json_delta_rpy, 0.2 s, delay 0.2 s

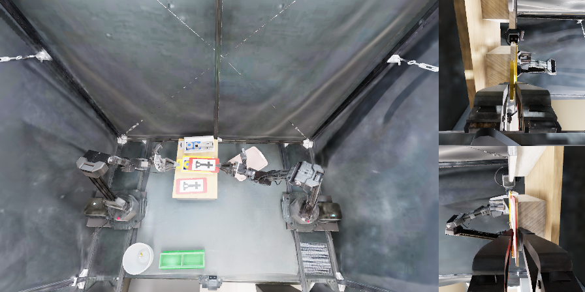R 209 -11 141, 28 96 -1, -2 -1 -100, 3. L 209 199 142, -1 -100 -2, 2 -2 100, 5. Camera -164 1 1135, 44 -2 -90, 1 -100 3

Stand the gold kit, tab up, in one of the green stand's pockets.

{"right": {"position": {"x": -2.9, "y": 1.2, "z": -0.2}, "rotation": {"roll": -0.2, "pitch": -0.1, "yaw": 0.5}, "grip": 0.23}, "left": {"grip": 0.00}}
